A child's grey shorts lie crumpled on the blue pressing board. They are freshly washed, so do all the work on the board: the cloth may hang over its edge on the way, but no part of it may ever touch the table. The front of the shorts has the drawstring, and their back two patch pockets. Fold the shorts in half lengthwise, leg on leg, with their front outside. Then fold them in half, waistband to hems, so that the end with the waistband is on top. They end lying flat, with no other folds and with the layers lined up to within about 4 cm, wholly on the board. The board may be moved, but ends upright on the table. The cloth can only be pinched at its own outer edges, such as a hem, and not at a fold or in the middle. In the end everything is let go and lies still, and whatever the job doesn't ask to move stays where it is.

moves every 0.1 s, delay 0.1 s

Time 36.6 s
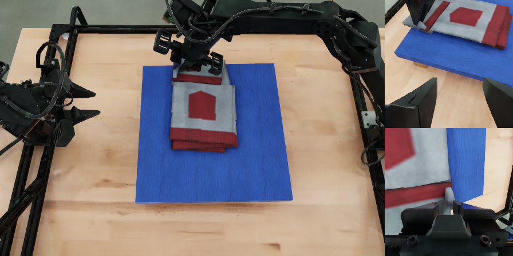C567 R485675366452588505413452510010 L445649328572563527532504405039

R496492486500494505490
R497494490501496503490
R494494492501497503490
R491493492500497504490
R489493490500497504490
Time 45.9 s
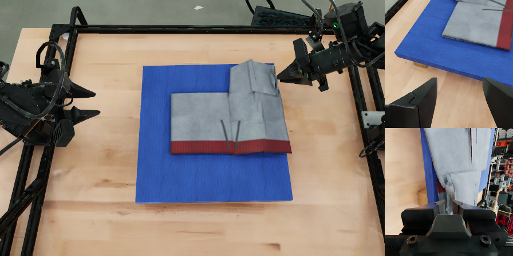C567 R552671356420560498440420501010 L445649328572563527532504405039

R501505500500500501491
R500505500
R500504500
R501503500
R501501499
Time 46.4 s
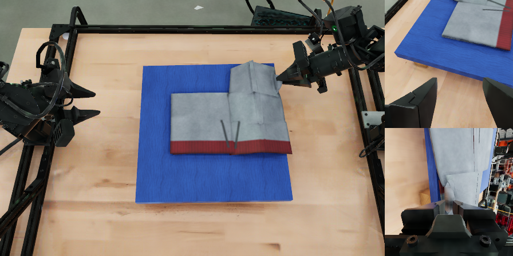C567 R552674356419559499441419501010 L445649328572563527532504405039

hold
hold
hold
hold
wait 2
R500499500500500500527
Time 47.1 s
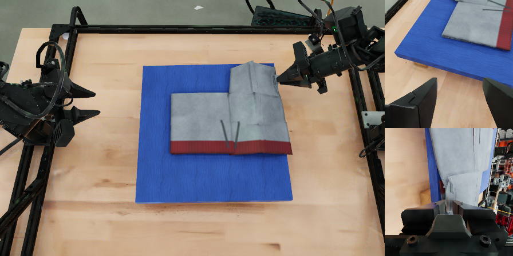C567 R552673355419559498441419501010 L445649328572563527532504405039

R500499500500500500527
R504489501500500500525
R510480501500500501508
R517465493
R522455484
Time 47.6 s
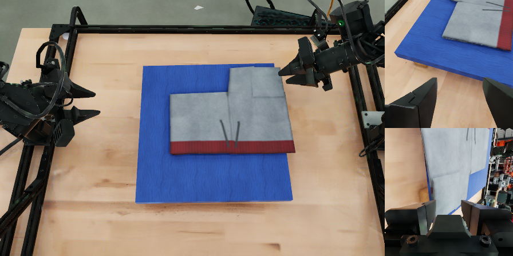C567 R555666355418558499442418501038 L445649328572563527532504405039

R525450480
R525451480
R515470488
R505490496
hold
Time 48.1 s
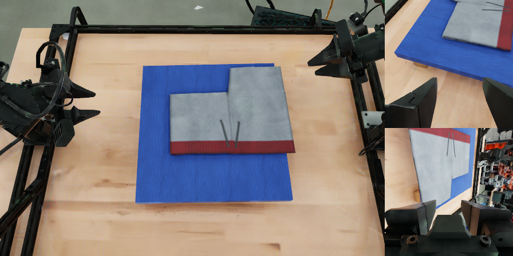C567 R564648348418558498442419501038 L445649328572563527532504405039

hold
hold
L503500498
L510502493500502502500
L521503486500504505500
L532506480500507507500
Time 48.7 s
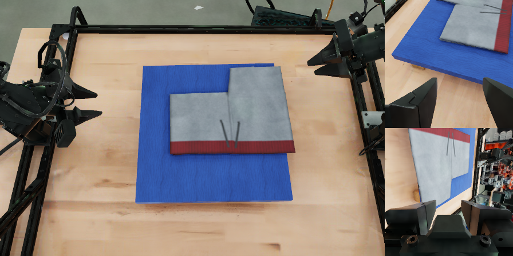C567 R563648348418558498442418501038 L448649326572565525530503405039

L541510476499508508500
L549515475499509507500
L554519477499510507500
L556525481498511507500
L554528485498511506500
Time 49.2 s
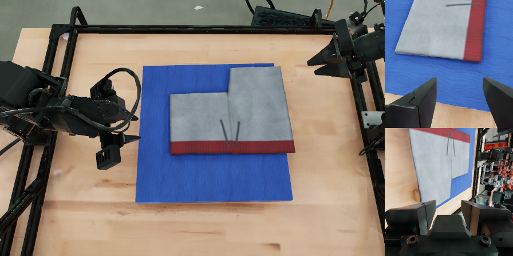C567 R563648348418558498442418501038 L472659314565575513514505401039

L550530490498510504500
L542528493498509503500
L532523496498507502500
L519514498499504501500
L508507500
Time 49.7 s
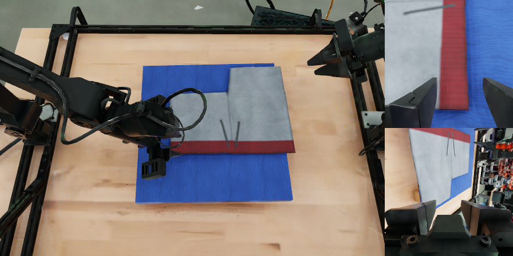C567 R563648348418558498442418501038 L490671311562579502500502400039

L502501500
hold
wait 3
R499502499501499499500
R497505497504496498500
R493509493509492496500
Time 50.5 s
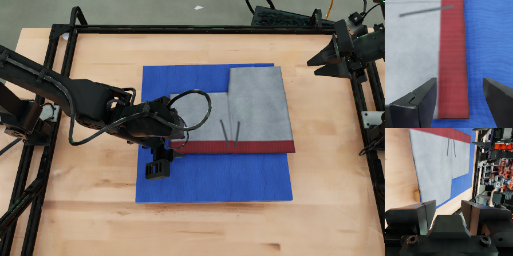C567 R563649348419559498441419499038 L491672311561579502500502400039

R490513490513488494500
R487517486516484493500
R485520482519481493500
R484521477522478493500
R484522475524476493500
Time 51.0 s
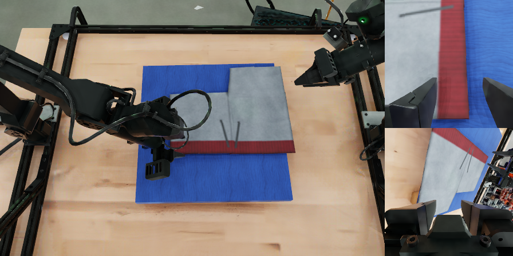C567 R556657340429570493438433458038 L491672311561579502500502400039

R485522472526474494500
R486521469526473495500
R488519468527473497500
R490517468526474498500
R492514467525475500500
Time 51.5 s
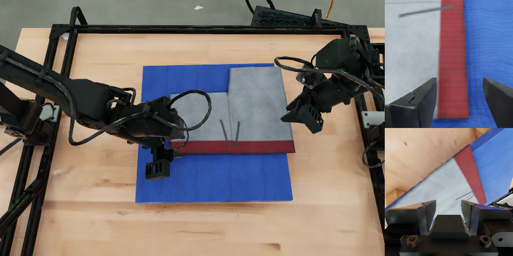C567 R550667324438579495466468411038 L491672311561579502500502400039

R494512470523477500500
R497510472520480501500
R498507477516483501500
R500505482511488501500
R500503491507493501500
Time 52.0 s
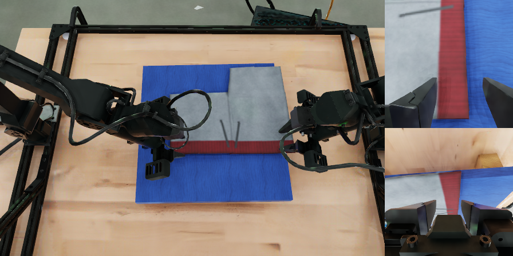C567 R548672312439579500499499400038 L491672311561579502500502400039

R500501496503497501500
hold
hold
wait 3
R500502500 L500502500
R500504499 L500504498
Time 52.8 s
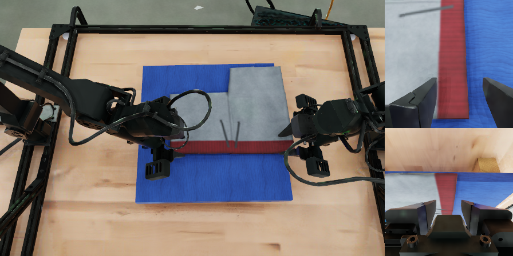C567 R548672311438579500501501400038 L491672311562579502500502400039

R500505499 L500505498
R500504499 L499506499
R501505500 L499505499
R500505499 L499505500
R500505500 L500504499
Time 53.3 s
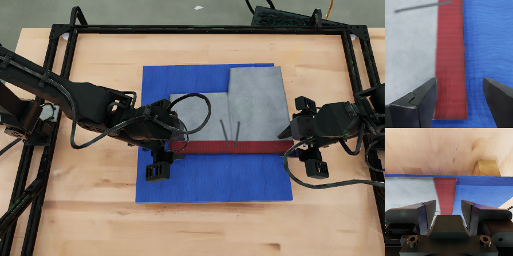C567 R548675311439579500502502400038 L490674310561579502500502400039

R500504500 L500505500
R500504500 L500505500
R500505500 L500505500
R500504500 L500505499
R501505500 L499505500
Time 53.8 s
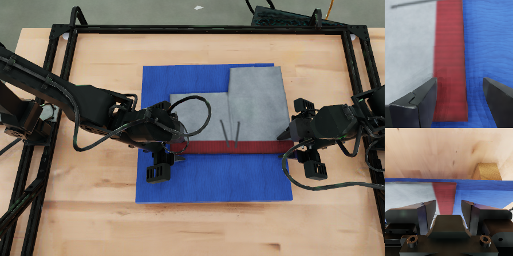C567 R548677311438579500502502400038 L491676310562579502500502400039

R500504500 L499504500
R500504500 L499505500
R500500500 L500500500
R500500500 L500500500
hold
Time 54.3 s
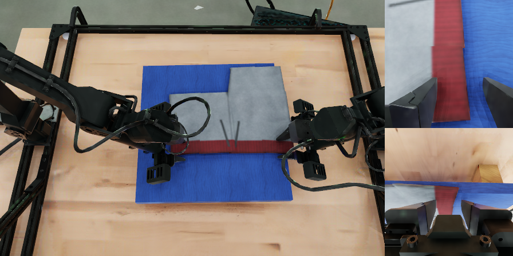C567 R548677311438579500501502400038 L491677310562579502500502400039

hold
hold
hold
R500502500
R500504500
R500500500 L500500500
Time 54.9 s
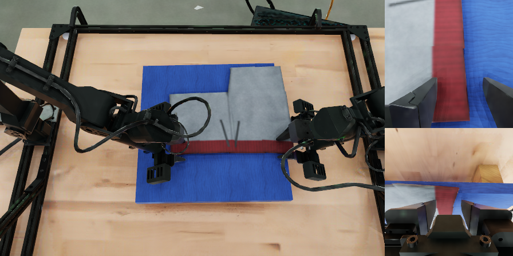C567 R548678311438578500501502400038 L491677310562579502500502400039

R500500500
hold
hold
R500498500 L500496500
R501495500 L500490499
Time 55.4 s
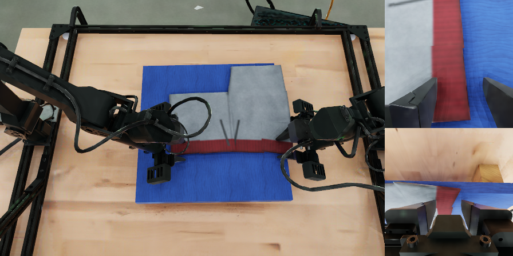C567 R548678311438579500501502400038 L491676310561579502500502400039

R500495499500500501461 L500492499500500500460
R499497500500500501461 L501495500500500499460
R499499499500500501474 L501497500500500499474
R499499500500500500488 L500498500500500500489
R500500500500500500488 L500498500500500500489
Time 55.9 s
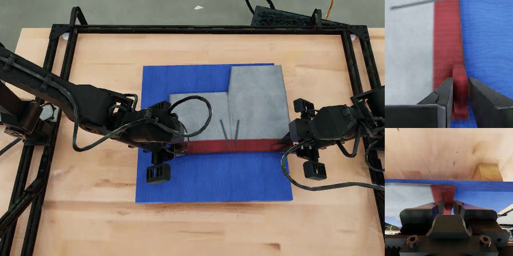C567 R548677311438579501501502400012 L490675310561579502500502400012

R499499500500500501488 L501497500500500499489
hold
hold
hold
hold
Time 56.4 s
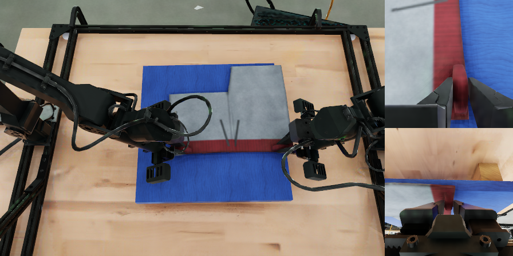C567 R548677311438578501501502400012 L491674310561579502500502400012

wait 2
R500484504 L497487504
R499468507 L494473509
R498460510 L492465511
R498461510 L491465511
R498462511 L490466513
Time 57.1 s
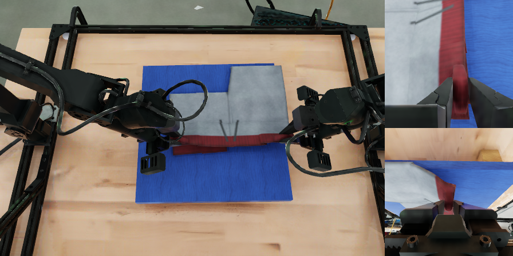C567 R547663314438578501501502400012 L488663314562579502501502400012

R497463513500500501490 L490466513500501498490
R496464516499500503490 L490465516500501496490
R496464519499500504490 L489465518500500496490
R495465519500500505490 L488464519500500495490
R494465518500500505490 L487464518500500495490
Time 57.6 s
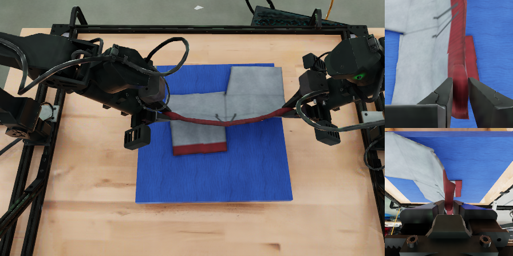C567 R544645323434575501500501400012 L483645322566575502500502400012

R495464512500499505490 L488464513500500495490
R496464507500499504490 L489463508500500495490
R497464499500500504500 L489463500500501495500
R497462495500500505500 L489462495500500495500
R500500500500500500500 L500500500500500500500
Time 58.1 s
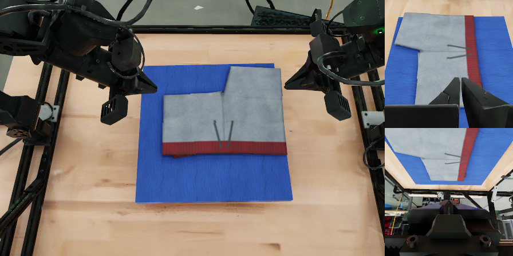C567 R542626325428569500501501400000 L478627325572569501499502400000

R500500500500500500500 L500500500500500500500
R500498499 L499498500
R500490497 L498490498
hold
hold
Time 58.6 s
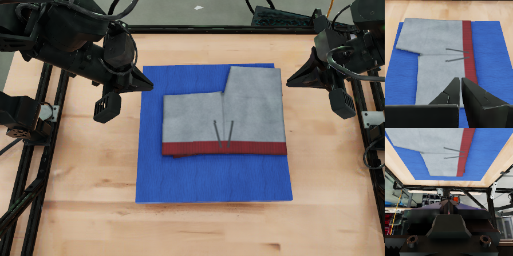C567 R542626325428569500501501400000 L478626325572569501499502400000

hold
R500506500500500499514 L501506499500500501514
R500512500500500499514 L501512499500500501514
R500516500500500499511 L501515499500500501511
R500516500499500499500 L501515499
R500516499 L501514499
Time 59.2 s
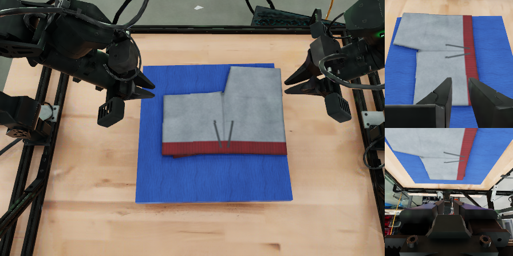C567 R542631325429570500501501400013 L478632324571570501499502400013

R501515499500500498500 L501513500500500501500
R501515499 L500512500
R500515499500501498516 L501513499500500501516
R500515499499501499516 L502515497500500501516
R500515498499500499510 L502515497499500502510
